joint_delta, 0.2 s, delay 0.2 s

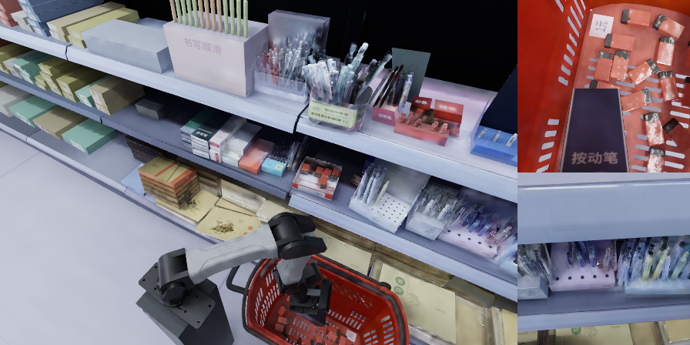R joints 0 72 72 -40 1 0, 341 -313 811, 76 -3 -65, -2 -100 2, 73. L joints -40 176 75 36 15 31, 261 53 221, 14 -46 -88, -97 -26 -2, 43. Camera -102 -9 1287, 57 37 -73, 53 -85 -1

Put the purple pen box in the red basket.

L497511494482491505489
